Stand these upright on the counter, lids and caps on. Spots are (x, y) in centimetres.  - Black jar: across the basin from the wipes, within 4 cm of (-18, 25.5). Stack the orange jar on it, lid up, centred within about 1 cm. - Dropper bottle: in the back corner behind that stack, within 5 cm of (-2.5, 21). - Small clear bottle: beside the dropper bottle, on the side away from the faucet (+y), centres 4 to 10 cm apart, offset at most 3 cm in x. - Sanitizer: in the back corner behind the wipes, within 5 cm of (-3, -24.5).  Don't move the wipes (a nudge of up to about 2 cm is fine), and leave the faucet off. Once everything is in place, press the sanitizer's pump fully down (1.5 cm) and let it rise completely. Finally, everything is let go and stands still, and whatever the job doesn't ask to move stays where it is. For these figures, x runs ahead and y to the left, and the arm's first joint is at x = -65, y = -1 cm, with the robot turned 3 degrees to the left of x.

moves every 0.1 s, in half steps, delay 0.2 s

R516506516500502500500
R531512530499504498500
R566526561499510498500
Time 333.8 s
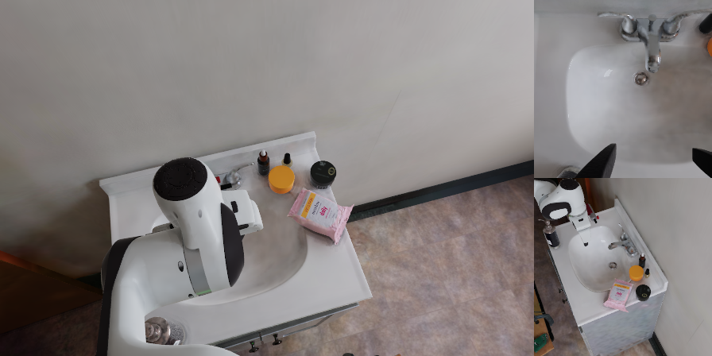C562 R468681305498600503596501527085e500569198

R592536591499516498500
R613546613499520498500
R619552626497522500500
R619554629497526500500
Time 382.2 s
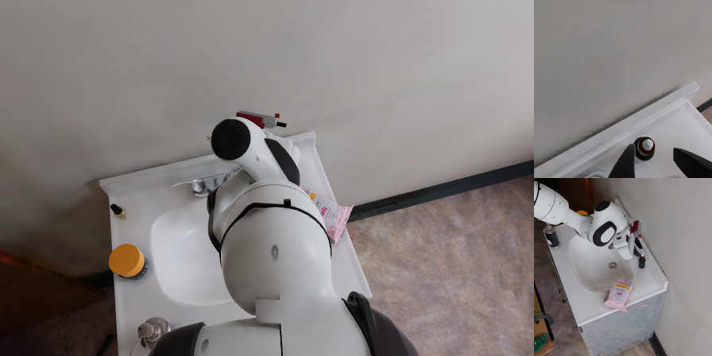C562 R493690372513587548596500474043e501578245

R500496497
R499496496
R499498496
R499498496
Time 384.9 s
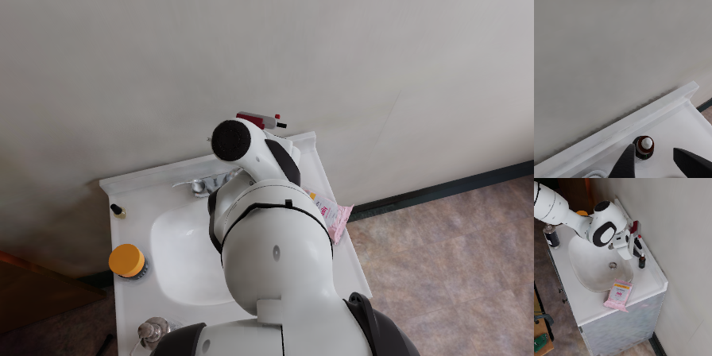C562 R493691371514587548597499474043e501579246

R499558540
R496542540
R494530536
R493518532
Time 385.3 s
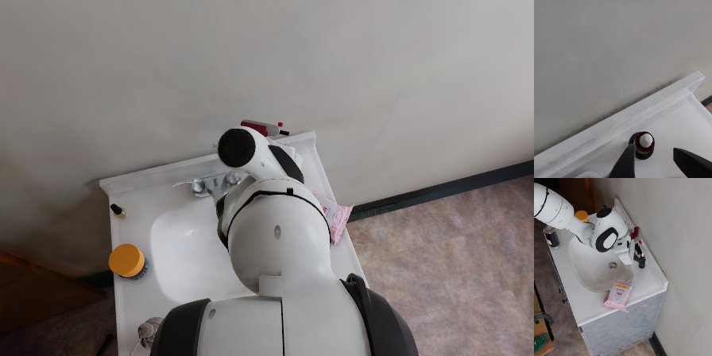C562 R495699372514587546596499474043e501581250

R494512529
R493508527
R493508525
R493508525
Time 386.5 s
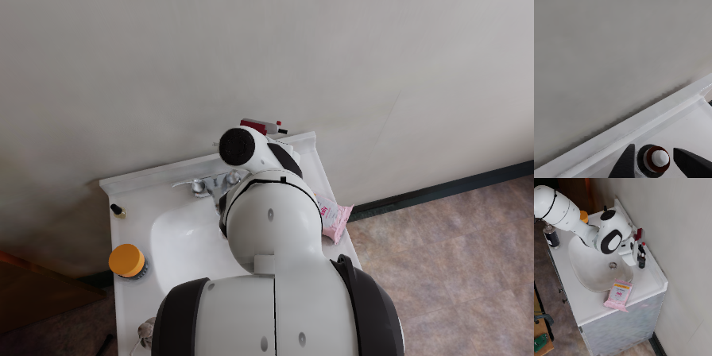C562 R494702376513587548597500474043e500585255

R501498494
R501498494
R501498494
R501498494
R501498494
R501498494
R501498494
R501498494
R501498494
R501498494
R501498494
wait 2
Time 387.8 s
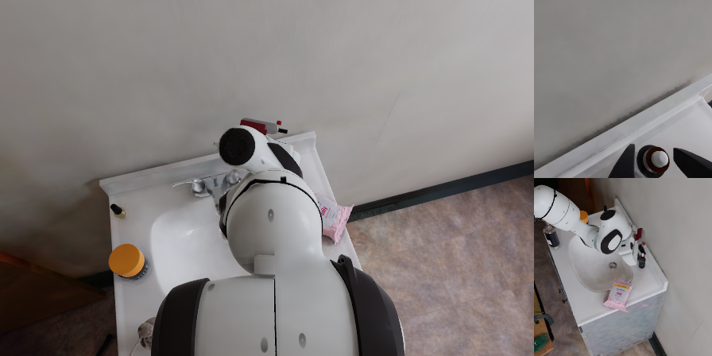C562 R494702376513587548597500474043e500585255

hold
hold
hold
hold
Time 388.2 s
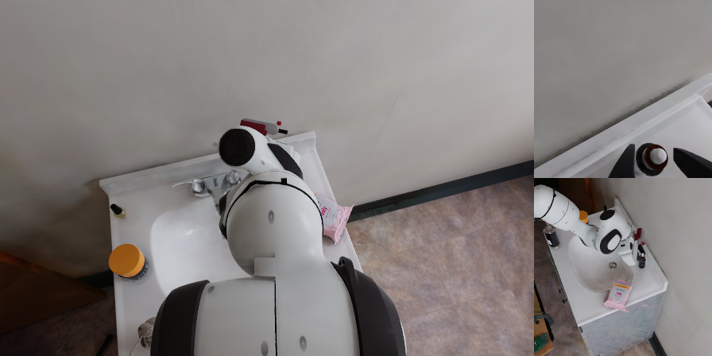C562 R494702376513587548596500474043e500584254

R501500502500500500460
R501500502500500500460
R501500502500500500472
R500500503500500500479
R500500503500500500479
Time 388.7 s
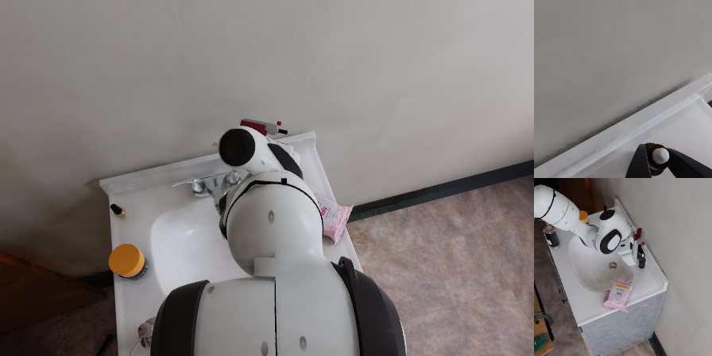C562 R494702376513587548596500474021e500584254

R500500503500500500479
R500478503
R500456503
R498428501500496500490
R499406498497492500490
R498396494497490500490
R496396488496488498490
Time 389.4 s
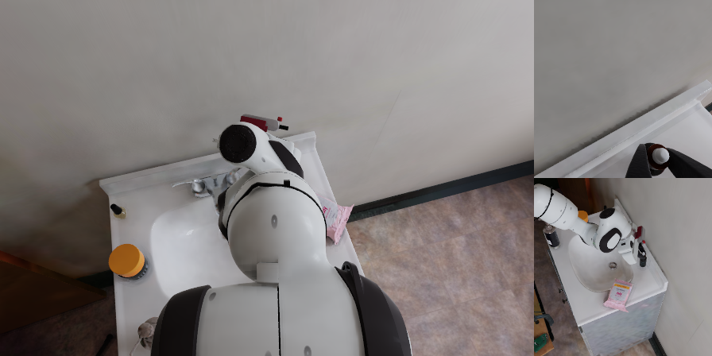C562 R494696377512586549597501474021e501583252

R491396484496484498490
R486396480494482499490
R466416473494480499490
R448434466494480499490
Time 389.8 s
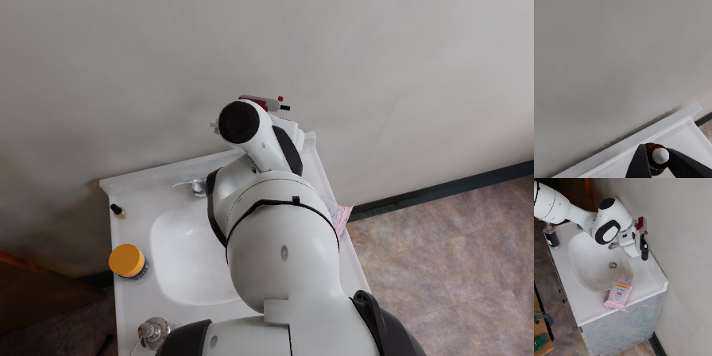C562 R494681378510586551598501480021e502578245

R409466452494474499490
R379488441496470501490
R356504433494466502490
R347510430496462501490
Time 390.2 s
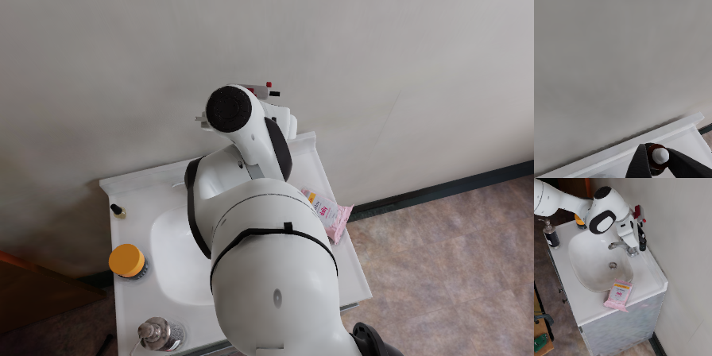C562 R486670375505586552600500490021e501575237

R345510431498460501490
R347510434498460501490
R350510438500460503490
R349508440500460503490
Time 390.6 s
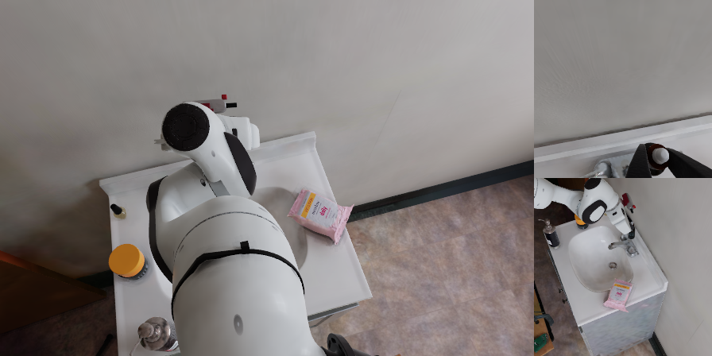C562 R463672365496587549600499509021e498573234

R352508444501460502490
R354510447502462503490
R356514450502464503490
R359518453501466504490
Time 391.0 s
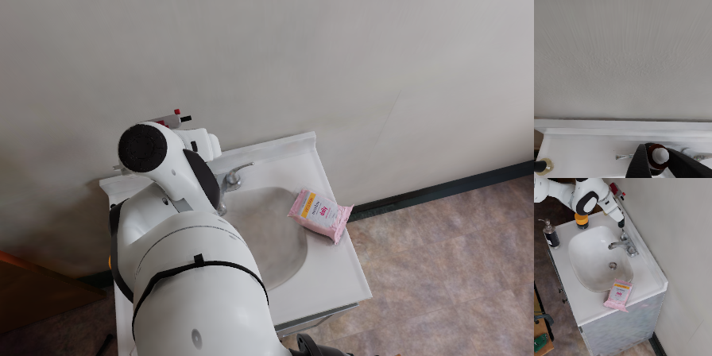C562 R440674355487587547596499528021e495573232

R366528460501468504490
R374534467500472503490
R402560484501474502490
R426584496502478503490
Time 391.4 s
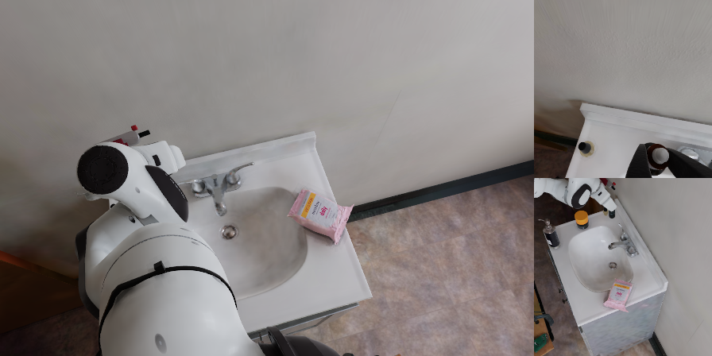C562 R421677346479587544590499544021e492574233

R451598510501482504490
R467604516499486506490
R477586519499492506490
R478562521501494504490
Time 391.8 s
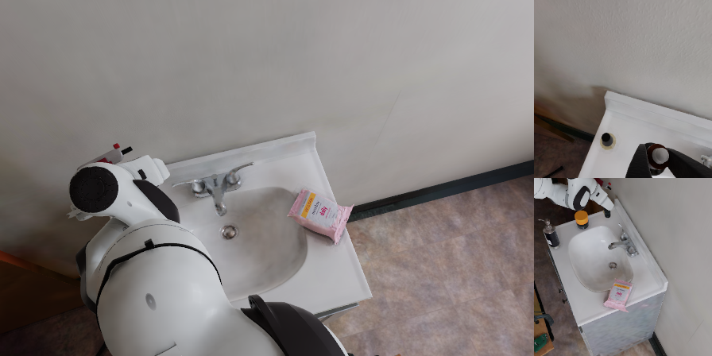C562 R412688342475587542584498554021e489577240

R478538521
R478522521
R480514520
R481514518
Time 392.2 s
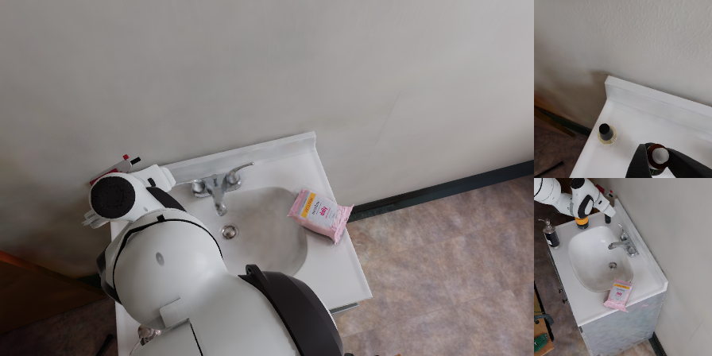C562 R412699342473588540582499557021e487581247

R483516517
R483518514
R483514514
R482508516
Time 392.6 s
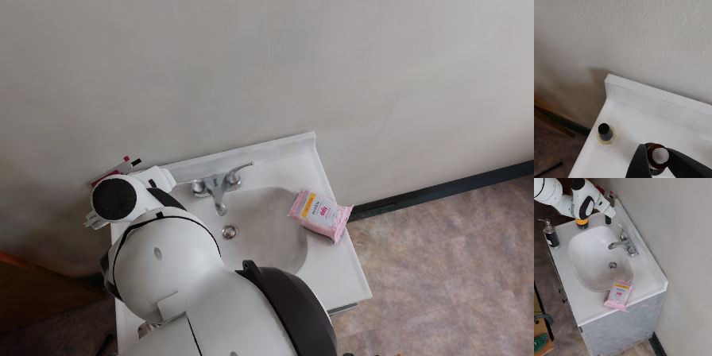C562 R411701342473588540582499557021e486582248

R483504517
R483500517
R484500516
R484502516
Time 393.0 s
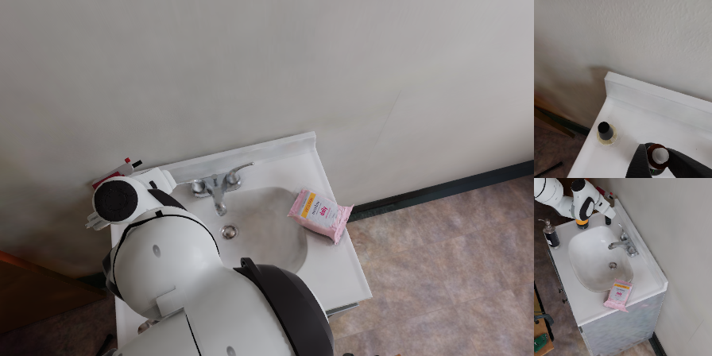C562 R411702342473588540582499558021e485583249

R485502513
R490504510
R495502506
hold
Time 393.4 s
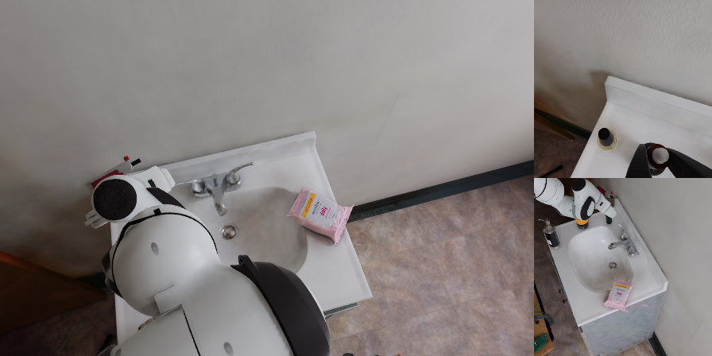C562 R410702344472587541582500557021e485583250

hold
R503500498
R502500496
R502500496
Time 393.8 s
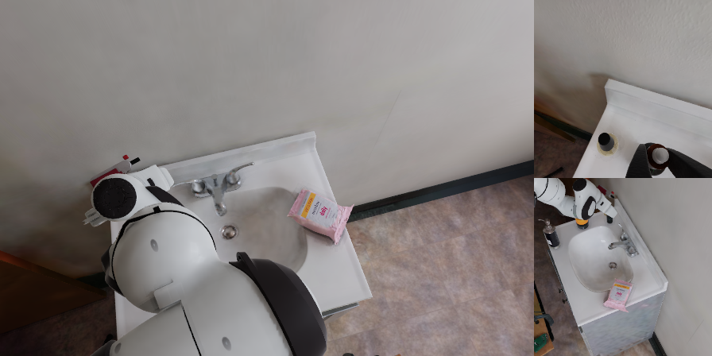C562 R409702345471587541582500557021e484584251

R502500496
R502500496
R502500496
R502500496
R502500496
R502500496
R502500496
R502500496
R502500496
R502500496
R502500496
R502500496500500500521
R502500496500500500521
R502500496500500500517
hold
R501494502
R500494503
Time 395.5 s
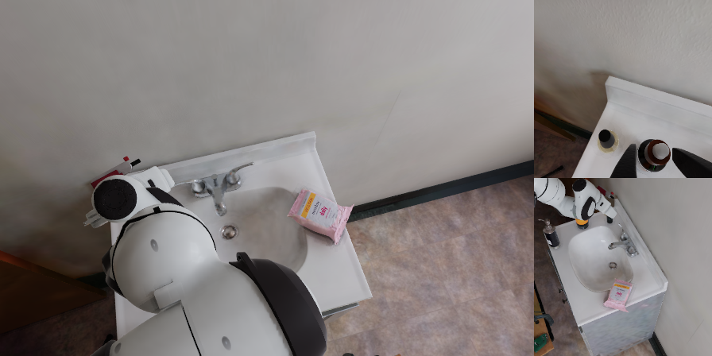C562 R409703344472587540582500557041e484584251

R500496503
R505476497
R507458490
R517430476499502498500
